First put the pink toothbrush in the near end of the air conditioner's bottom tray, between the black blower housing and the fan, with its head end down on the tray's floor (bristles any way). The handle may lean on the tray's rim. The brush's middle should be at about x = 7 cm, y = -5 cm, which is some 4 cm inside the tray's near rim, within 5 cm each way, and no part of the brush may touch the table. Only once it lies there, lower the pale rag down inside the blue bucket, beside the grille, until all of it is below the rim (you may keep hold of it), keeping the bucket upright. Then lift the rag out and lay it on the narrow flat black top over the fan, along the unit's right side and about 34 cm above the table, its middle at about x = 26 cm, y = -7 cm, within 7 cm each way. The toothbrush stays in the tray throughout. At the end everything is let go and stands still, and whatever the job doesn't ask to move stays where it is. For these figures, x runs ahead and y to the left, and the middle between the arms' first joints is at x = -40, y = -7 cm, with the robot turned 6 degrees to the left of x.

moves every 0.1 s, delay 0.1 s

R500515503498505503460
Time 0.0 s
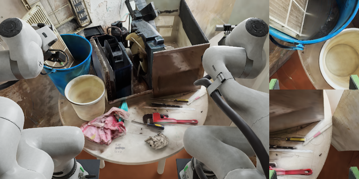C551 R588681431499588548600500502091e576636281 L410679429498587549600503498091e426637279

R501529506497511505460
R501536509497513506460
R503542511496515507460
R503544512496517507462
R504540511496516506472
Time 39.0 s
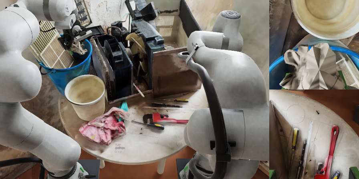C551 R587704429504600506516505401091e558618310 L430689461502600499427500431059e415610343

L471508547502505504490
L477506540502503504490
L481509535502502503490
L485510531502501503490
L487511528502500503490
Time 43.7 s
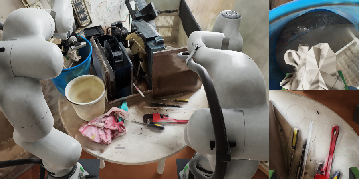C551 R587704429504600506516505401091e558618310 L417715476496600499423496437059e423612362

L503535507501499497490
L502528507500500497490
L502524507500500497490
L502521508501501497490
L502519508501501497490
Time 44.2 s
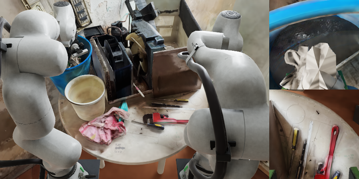C551 R587704429504600506516505401091e558618310 L417725476496600499423496436059e425613366

L502517507501501497490
L501516507
L501515507
L501515507
L501514507
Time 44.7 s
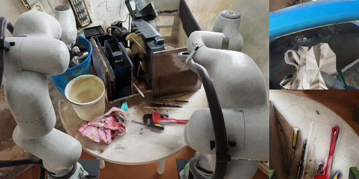C551 R587704429504600506516505401091e558618310 L417730476496600499423497436059e426614368

L501512508
L501509508
L501507508
L501505507
L501505507
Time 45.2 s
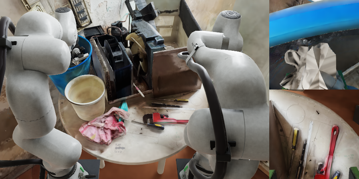C551 R587704429504600506516505401091e558618310 L417732476496600499423497436059e426615369

L500504507
L500503506
L500501505
L501499504
L501499502
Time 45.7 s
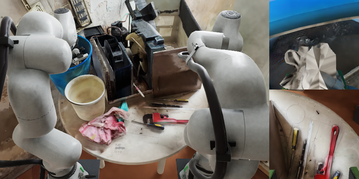C551 R587704429504600506516505401091e558618310 L417733478498600500423499436059e427615371

hold
hold
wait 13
L500476499
L500453499
L499432499
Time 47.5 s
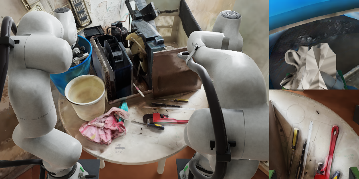C551 R587704429504600506516505401091e558618310 L418730478499600499423499437058e426615369

L498419498
L497416497
L497418497
L505425500501500503490
L513432504501501504490
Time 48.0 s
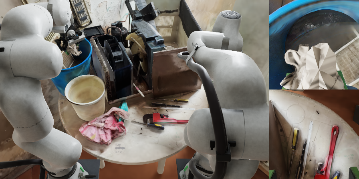C551 R587704429504600506516505401091e558618310 L418704478501600500422501437058e423612361

L528443509502503504490
L539451514503505504490
L543462515504505505490
L543471515504505505490
L541476516504504505490
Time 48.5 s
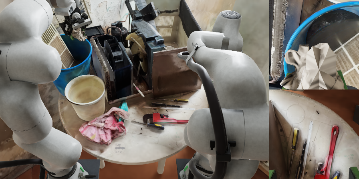C551 R587704429504600506516505401091e558618310 L431683481502600505419504441058e423611358

L525485513502503505490
L526489514502502505490
L529492515502502504490
L536491516503503504490
L543494516503503504490
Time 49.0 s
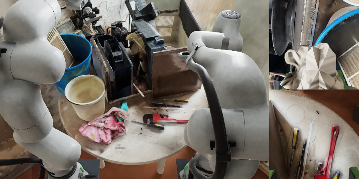C551 R587704429504600506516505401091e558618310 L444677484502600508416506446058e426612360

L546496517503503504490
L547498517503502504490
L533500515502501503490
L533501516503501503490
L535501517503501503490
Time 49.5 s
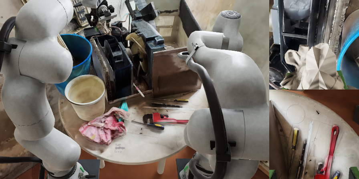C551 R587704429504600506516505401091e558618310 L461676487501599510414506450058e431613364

L542500518504502503490
L534500516504501502490
L537501517504501502490
L539501519504502502490
L545501521505502502490
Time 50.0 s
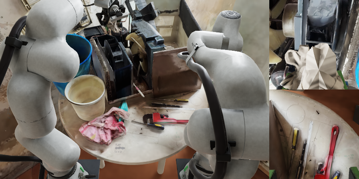C551 R587704429504600506516505401091e558618310 L474676489501599512412507453058e435615368

L536501519505501502490
L539502519505501502490
L540501520505502502490
L546501522506502501490
L537501520505501502490
